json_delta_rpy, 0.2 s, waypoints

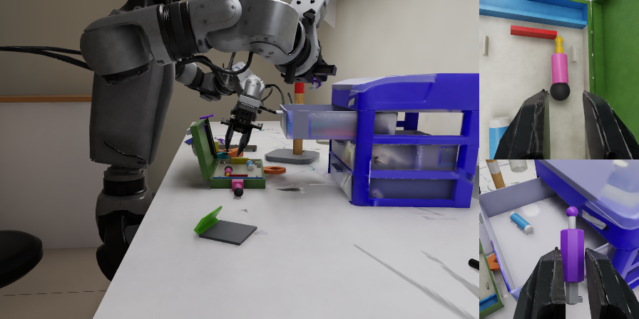R 289 -248 219, 62 73 -30, 75 -66 -4, 14. L 184 -19 61, -33 -56 -75, -94 15 31, 21. Camera 85 -795 208, 14 97 -21, 99 -14 0

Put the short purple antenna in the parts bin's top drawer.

{"right": {"position": {"x": 16.2, "y": 24.9, "z": 5.2}, "rotation": {"roll": -5.2, "pitch": 3.8, "yaw": 2.3}, "grip": 0.00}, "left": {"position": {"x": 0.0, "y": 0.2, "z": -0.2}, "rotation": {"roll": 0.1, "pitch": 0.0, "yaw": 0.0}}}
